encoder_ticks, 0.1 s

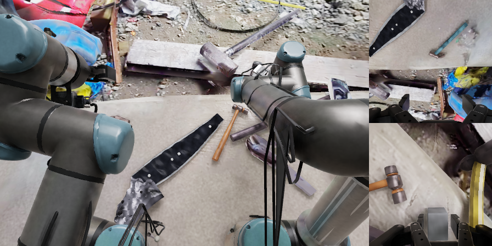R joints -91 -107 -118 -45 90 -225, 501 -320 28, 0 -1 -100, 70 -72 1, 50. L joints 72 -126 113 -103 -82 -16, 375 233 408, 46 0 -89, 0 100 1, 88. Camera -26 13 942, 45 -1 -89, -4 -100 -1
1014,828,706,1539,3071,-513,50,2866,617,3332,874,1117,1864,88

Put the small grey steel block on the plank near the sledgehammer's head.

1013,828,706,1539,3072,-513,46,2866,617,3332,874,1117,1864,88
